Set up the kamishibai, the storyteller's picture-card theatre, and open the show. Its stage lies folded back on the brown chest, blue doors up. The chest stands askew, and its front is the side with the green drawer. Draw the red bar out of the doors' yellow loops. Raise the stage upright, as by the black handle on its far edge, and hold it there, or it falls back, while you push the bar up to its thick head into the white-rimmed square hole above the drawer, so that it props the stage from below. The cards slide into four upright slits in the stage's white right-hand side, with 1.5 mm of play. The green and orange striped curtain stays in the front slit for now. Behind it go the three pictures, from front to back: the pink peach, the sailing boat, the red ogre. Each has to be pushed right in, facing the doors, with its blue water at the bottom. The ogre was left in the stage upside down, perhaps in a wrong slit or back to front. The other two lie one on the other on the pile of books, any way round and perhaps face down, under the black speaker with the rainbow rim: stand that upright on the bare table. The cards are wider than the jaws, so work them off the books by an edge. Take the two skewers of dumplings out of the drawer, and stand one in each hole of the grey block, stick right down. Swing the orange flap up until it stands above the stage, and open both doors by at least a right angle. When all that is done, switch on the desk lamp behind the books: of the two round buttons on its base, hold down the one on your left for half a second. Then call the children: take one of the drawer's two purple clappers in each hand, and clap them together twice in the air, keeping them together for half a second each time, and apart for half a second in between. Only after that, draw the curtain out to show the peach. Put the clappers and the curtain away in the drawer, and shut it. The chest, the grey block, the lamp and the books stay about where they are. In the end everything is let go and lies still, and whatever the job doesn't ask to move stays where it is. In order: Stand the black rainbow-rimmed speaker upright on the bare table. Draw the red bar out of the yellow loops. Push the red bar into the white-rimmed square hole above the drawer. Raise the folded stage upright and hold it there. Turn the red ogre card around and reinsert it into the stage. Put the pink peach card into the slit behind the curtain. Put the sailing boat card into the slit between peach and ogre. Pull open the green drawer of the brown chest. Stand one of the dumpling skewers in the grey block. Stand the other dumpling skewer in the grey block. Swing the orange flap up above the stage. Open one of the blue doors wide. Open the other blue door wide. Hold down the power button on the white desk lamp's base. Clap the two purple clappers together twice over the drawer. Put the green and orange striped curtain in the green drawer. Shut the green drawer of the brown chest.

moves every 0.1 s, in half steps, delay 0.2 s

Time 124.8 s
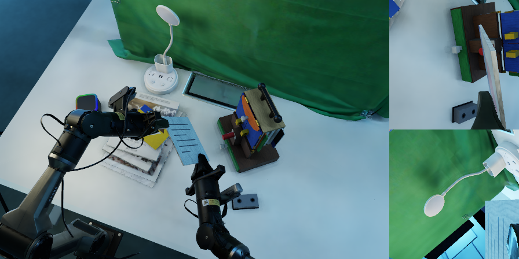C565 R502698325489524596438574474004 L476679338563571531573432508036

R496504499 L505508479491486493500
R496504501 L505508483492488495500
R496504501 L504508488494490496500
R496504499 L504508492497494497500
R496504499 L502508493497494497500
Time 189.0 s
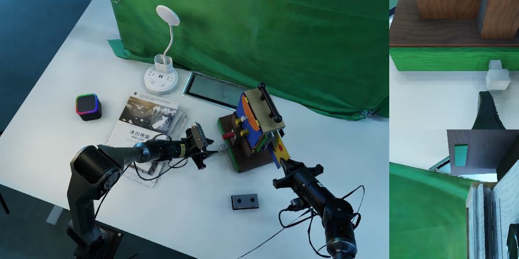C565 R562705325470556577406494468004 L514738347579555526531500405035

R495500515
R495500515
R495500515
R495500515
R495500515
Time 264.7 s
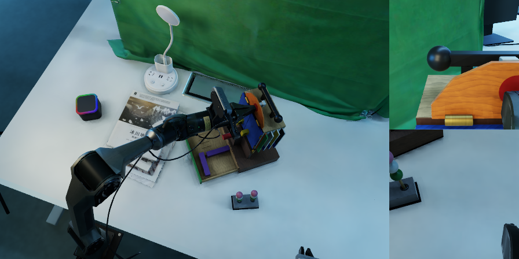C565 R571712263521560577597500474012 L540685357595508531531501405000

L456494480
L451514469501500502500
L449528465
L465524474500498500500
L473532472501498502500
L475538471501498504500
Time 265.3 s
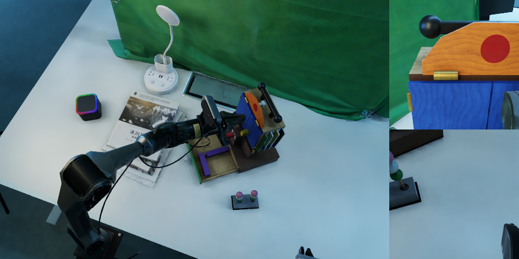C565 R571712263521560577597500474012 L533691351595511530530500405000

L473548465501498504500
L482530474
L495526487503498501526
L504522494503498501526
L507530495503500503518
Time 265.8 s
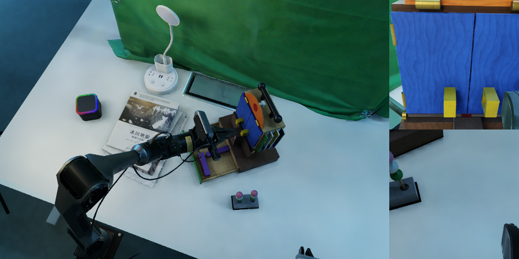C565 R571712263521560577597500474012 L527702345594516530531499405004

L507536495
L505524496501500502500
L510514503
L515508505500498500500
L516506509
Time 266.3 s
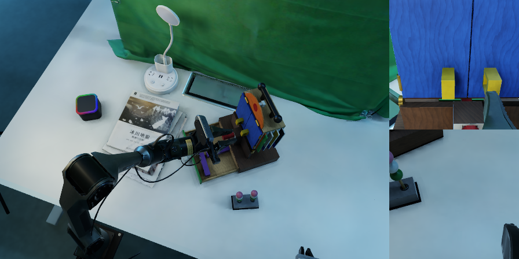C565 R571712263521560577597500474012 L527708345594518530531501405026

L519502510503500501500
L517502511
L517504511
L515506507
L512502504
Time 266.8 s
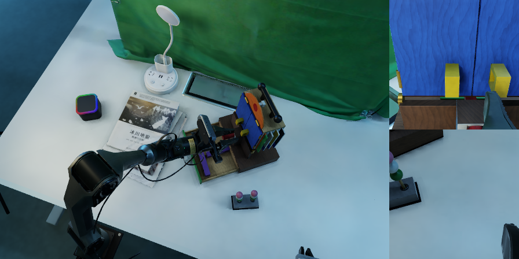C565 R571712263521560577597500474012 L529711347593519531531500405026

L510496503
L507494502
L506494500
L506494500
L506494500
L506496500
L504498501
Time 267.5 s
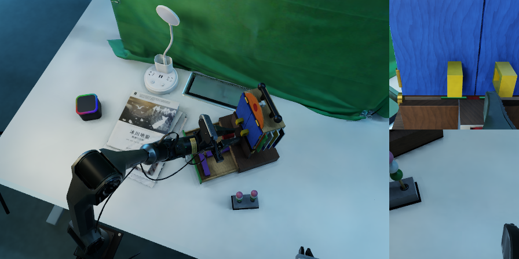C565 R571712263521560577597500474012 L530712347593519531531500405026

hold
hold
hold
L510500505498498501500
L520502510
L532504512
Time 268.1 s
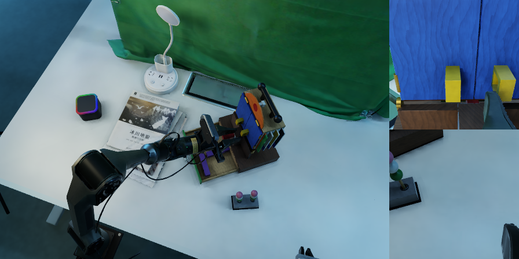C565 R571712263521560577597500474012 L531711347593519530531501405026

L537506514
L532506512
L522504509
L510502505
L503500503
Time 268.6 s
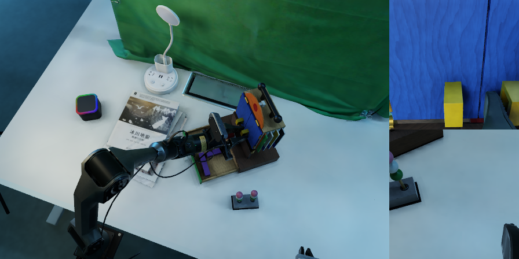C565 R571712263521560577597500474012 L538712350593520531531503405026

hold
hold
L500500500495498498495
L500500500495498498495
L500500500497498499495
L500500500497500499495
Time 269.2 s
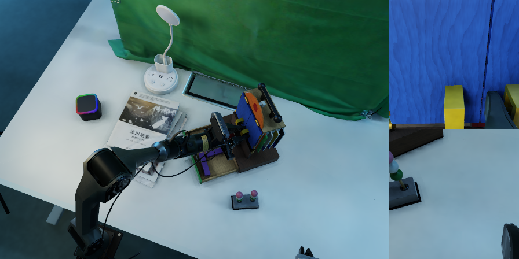C565 R571712263521560577597500474012 L538712350593520531531502405023

L500500500500500500495
L500500500500500500495
L500500500500500500495
L500500500500500500495
L500500500500500500495
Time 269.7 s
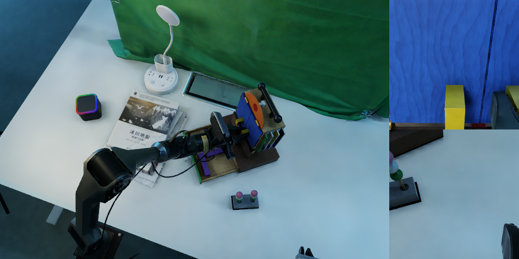C565 R571712263521560577597500474012 L539712350593520531532500405015

hold
hold
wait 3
L496498499502490499500
L492498496501480497500
L489498493499470498500
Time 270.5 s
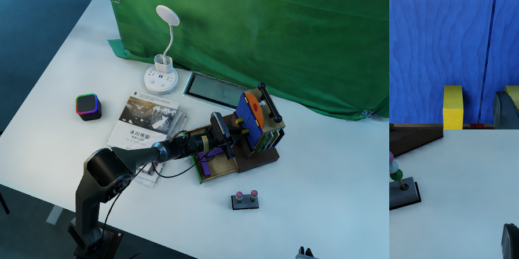C565 R571712263521560577597500474012 L539712350593519532532500405012

L487498494497466499500
L487498492497464499500
L487498492497464499500
L488500490496462499500
L488500490495462498500
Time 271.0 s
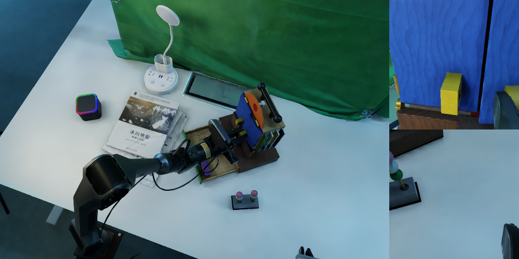C565 R571712263521560577597500474012 L537712349585519549550502413012

L487500488495460498500
L484500486494460496500
L488500491494472496500
L490500491494470496500
L490500489494466494500
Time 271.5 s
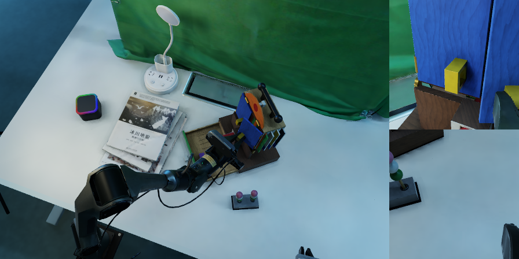C565 R571712263521560577597500474012 L535712346570519569570503429012

L491500488494470494500
L491502488494474494500
L492502490494476494500
L493502492494482494500
L496502495494490494500
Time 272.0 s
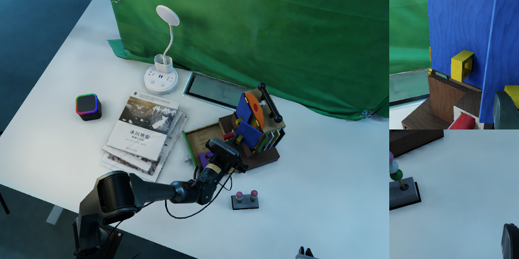C565 R571712263521560577597500474012 L533712344556519581582503442012

L497502497494496494500
L497502497494496494500
L497502497494496494500
L497502497494498494500
L497502499495498493500
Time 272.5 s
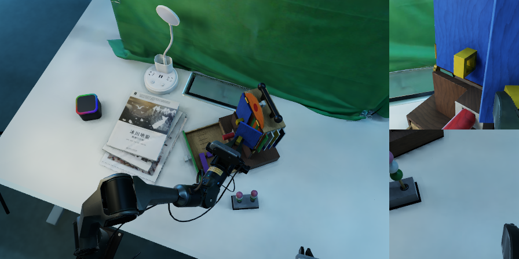C565 R571712263521560577597500474012 L533712344552519583584503447012

L497502499495498493500
L497500497496498495506
hold
L490498484497500499514
L481494471500500500512
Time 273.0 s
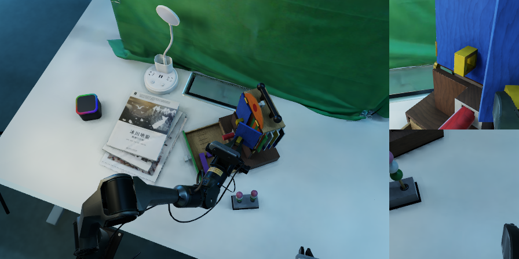C565 R571712263521560577597500474012 L533712344551520584585501448013

L476490464504504505507
L478480463509506507500
L484476486513516508500
L489478506515526507500
L495480521515536507500
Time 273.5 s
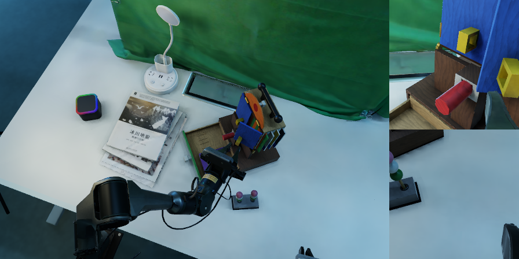C565 R571712263521560577597500474012 L528713338552523583585493448024

L498484529516542509500
L499486526517544511500
L499488522517544511500
L500488519517542511500
L502488516516540509500
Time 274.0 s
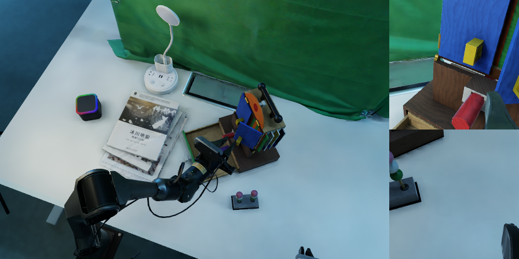C565 R571712263521560577597500474012 L525711343567521571574492433024

L499490515516538509500
L499490515516538509500
L497490516518538508500
L499486515518536508500
L502488510518528508500
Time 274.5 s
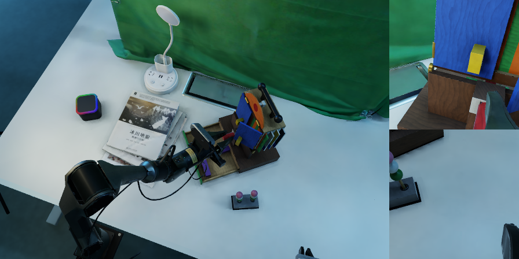C565 R571712263521560577597500474012 L524711347581521554557492418024

L502490510518526508500
L500494513517524507500
L499496515517526507500
L502496510517522505500
L500496506518520504500
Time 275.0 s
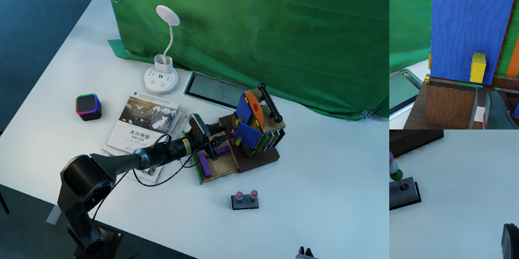C565 R571712263521560577597500474012 L523710350589521541543493410024

L502496506518520504500
L501498504518516504477
L501498504517512505477
L503498501517510505490
L503496501517508505500
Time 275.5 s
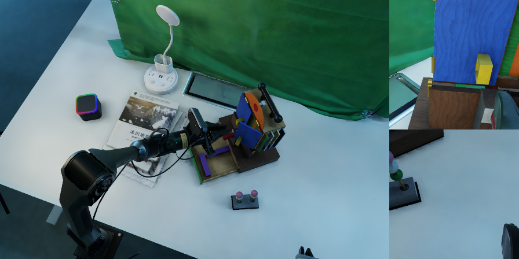C565 R571712263521560577597500474012 L523710352592520534536493407006

L503496501518508504500
L503496501518506504500
L501498502517506505500
L500498500511504502500
L500500500507502502500
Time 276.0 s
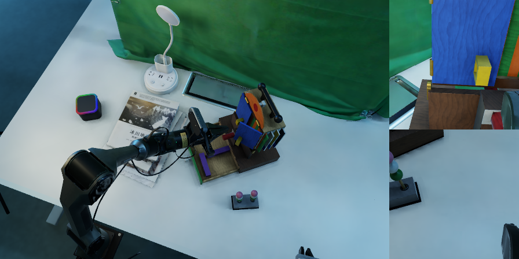C565 R571712263521560577597500474012 L523710352593520532533496406000

hold
hold
hold
hold
L511500502
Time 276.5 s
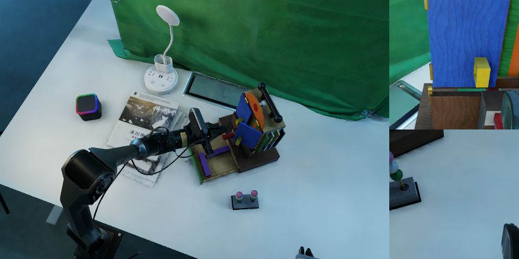C565 R571712263521560577597500474012 L523709352593520531532501405000

L520500503
L538502505
L551504507
L543504506
L529504504496500501500
L514504503
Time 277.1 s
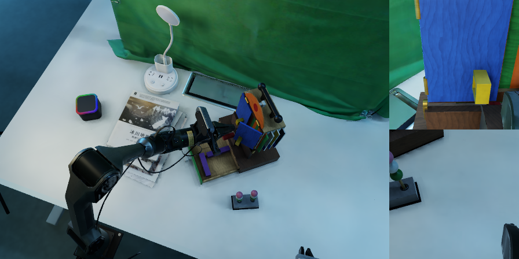C565 R571712263521560577597500474012 L529709353593519531531502405000

L507504502
L503504486
L501504474
L494504455
L485502442
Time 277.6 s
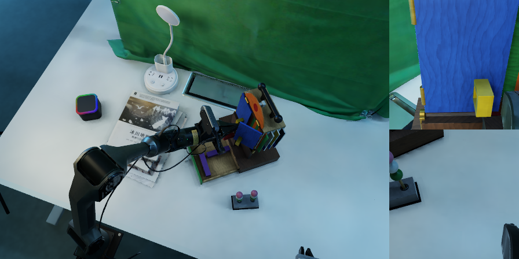C565 R571712263521560577597500474012 L531710353593519530531501405000

L487496435
L493494428
L506494423
L516494420
L517494436
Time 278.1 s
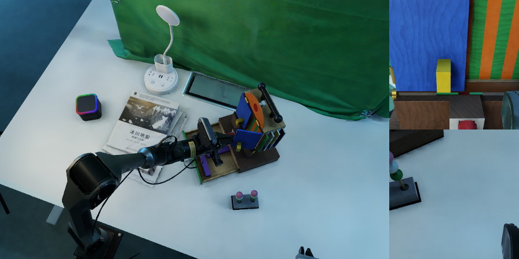C565 R571712263521560577597500474012 L529711343593521531532500405000

L515494452
L508494474
L501494485
L483496495
L470496500
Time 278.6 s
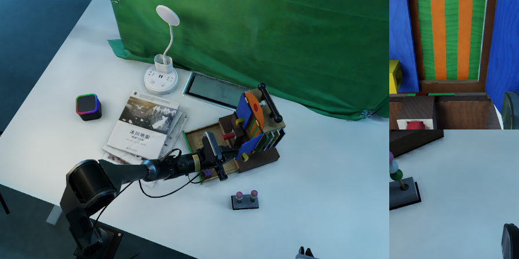C565 R571712263521560577597500474012 L533710333593520530531501405000

L456496518
L446496532
L462496554
L483496566
L499496562
